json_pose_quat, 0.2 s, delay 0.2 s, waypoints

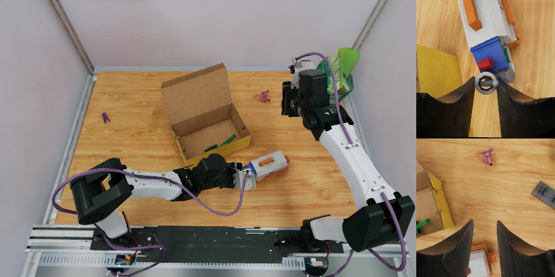R 376 -227 250, 81 9 -58, 10 -99 0, 32. L 211 -79 88, 37 -81 -46, -86 -11 -50, 26. Camera -162 10 956, 50 2 -87, 1 -100 -1
{"right": {"position": [0.376, -0.227, 0.250], "rotation": [0.024, -0.888, -0.046, -0.457], "gripper": 0.032}, "left": {"position": [0.211, -0.079, 0.088], "rotation": [0.141, 0.552, -0.652, 0.500], "gripper": 0.026}}

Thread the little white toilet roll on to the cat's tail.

{"right": {"position": [0.376, -0.226, 0.250], "rotation": [0.025, -0.887, -0.048, -0.458]}, "left": {"position": [0.206, -0.080, 0.082], "rotation": [0.101, 0.534, -0.667, 0.511], "gripper": 0.000}}
